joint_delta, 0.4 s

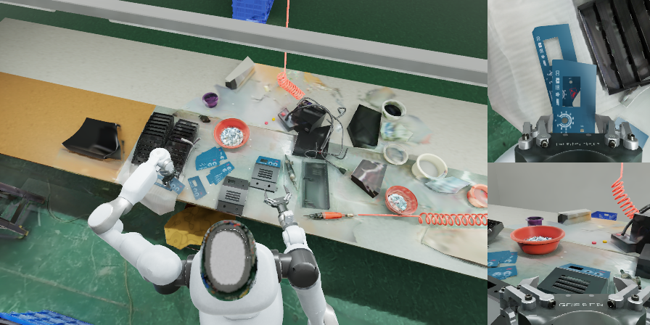R joints -105 72 31 128 12 -14 -1, 422 -215 154, 95 16 -27, 17 -98 2, 102. L joints 4 -34 46 -80 -162 13 -80, 515 344 65, 2 4 -100, 76 -65 -1, 60. Camera -82 -32 1408, 47 -2 -88, -6 -100 -1

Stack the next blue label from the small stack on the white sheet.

L532500450567513484504494
